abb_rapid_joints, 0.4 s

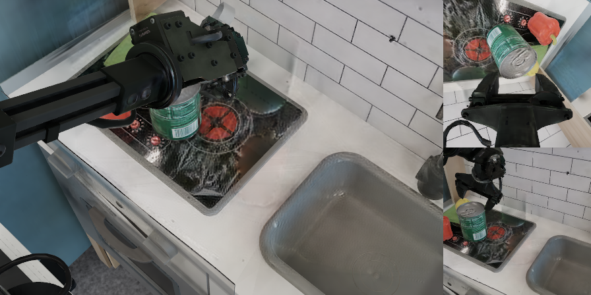R joints -1 -5 32 42 53 -42, 296 67 117, 30 53 -79, -32 84 43, 51. Camera 23 -205 578, 41 33 -85, 63 -78 0
MoveAbsJ [-1.3,-4.6,32.1,42.1,52.9,-41.5], vmax, fine, tool0;
g_MoveTo 50.7;

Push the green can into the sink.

MoveAbsJ [-2.0,-4.7,32.8,42.3,52.2,-42.0], vmax, fine, tool0;
g_MoveTo 51.1;
